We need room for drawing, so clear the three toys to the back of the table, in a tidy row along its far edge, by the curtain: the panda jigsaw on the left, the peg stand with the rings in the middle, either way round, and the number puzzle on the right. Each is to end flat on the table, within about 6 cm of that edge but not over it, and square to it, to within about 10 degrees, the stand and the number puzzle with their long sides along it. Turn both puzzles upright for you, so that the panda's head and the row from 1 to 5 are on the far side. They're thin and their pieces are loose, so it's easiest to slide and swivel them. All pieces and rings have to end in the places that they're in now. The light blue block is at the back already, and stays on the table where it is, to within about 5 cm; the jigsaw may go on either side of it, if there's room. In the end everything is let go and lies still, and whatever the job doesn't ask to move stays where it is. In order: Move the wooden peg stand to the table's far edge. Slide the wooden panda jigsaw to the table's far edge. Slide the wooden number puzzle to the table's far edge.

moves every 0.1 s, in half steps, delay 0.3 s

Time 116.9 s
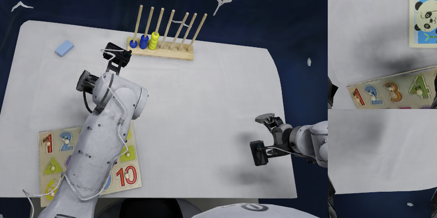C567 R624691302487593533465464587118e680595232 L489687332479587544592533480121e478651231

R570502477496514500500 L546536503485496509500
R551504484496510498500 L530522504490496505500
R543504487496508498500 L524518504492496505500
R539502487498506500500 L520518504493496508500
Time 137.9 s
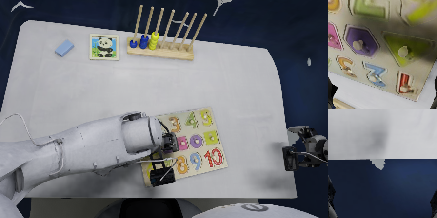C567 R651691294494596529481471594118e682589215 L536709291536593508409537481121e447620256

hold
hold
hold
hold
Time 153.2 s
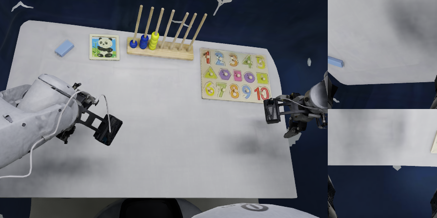C567 R635680313499600501502499600118e675597248 L476679303511597522457525413121e422583236

hold
hold
hold
hold
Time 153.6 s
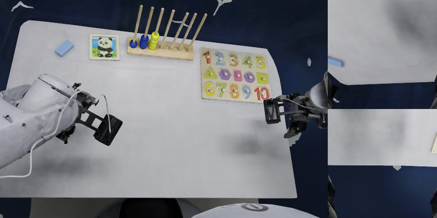C567 R635680312499600501502499600118e675597248 L476679303511597522457525413121e422583236

hold
hold
hold
hold
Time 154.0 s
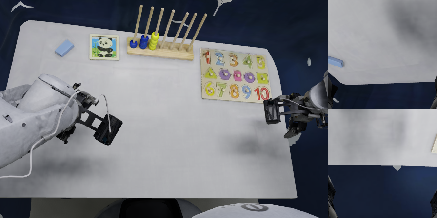C567 R635680312499600501502499600118e675597248 L476679303511597522457525413121e422583236

hold
hold
hold
hold
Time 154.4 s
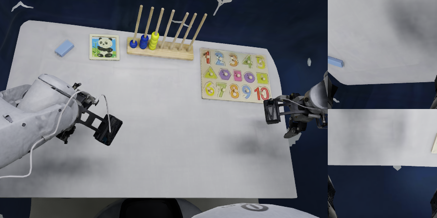C567 R635680312499600501502499600118e675597248 L476679303511597522457525413121e422583236

done
